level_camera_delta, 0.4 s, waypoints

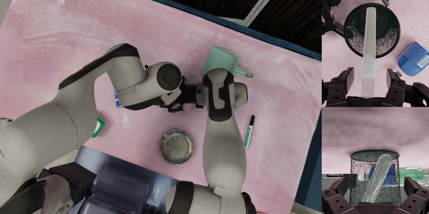R 3 1106 183, -91 40 6, -7 -1 -100, 85. L -47 1010 221, -21 96 19, -73 -3 -68, 48. Camera 1154, 0 99 12, 100 0 0

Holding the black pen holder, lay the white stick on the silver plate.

R497509501501503497500 L500506503501500497500
